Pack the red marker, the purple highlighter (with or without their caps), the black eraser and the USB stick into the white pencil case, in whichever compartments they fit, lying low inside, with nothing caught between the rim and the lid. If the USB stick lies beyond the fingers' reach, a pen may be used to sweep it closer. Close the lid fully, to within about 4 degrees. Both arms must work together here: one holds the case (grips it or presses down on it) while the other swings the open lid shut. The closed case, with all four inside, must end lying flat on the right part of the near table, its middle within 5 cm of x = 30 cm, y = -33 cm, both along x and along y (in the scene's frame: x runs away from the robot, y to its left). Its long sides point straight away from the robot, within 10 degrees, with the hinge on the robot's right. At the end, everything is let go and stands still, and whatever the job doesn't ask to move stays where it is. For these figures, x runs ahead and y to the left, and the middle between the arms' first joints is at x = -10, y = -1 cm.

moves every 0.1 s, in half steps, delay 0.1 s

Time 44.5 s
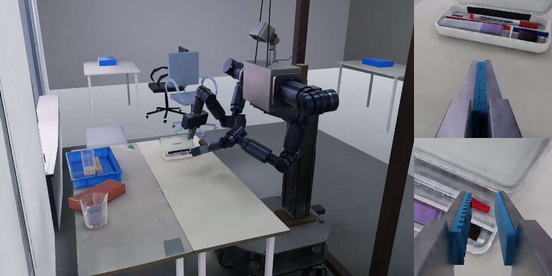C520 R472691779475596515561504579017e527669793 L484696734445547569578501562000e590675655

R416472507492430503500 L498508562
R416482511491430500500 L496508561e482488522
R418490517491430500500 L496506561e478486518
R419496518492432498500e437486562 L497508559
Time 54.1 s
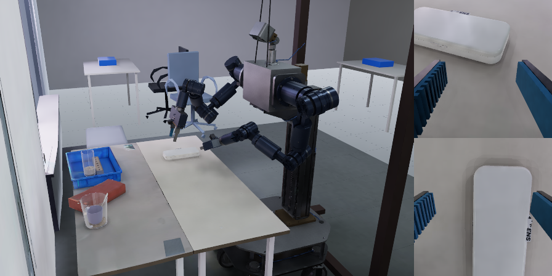C520 R453682752474596495463495593071e491652805 L498693746442547567576501565049e600677661

hold
hold
hold
hold
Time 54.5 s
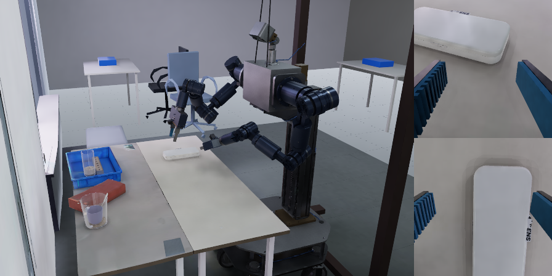C520 R453682752474596495463495593071e491652805 L498693746442547567576501565049e600677661

done
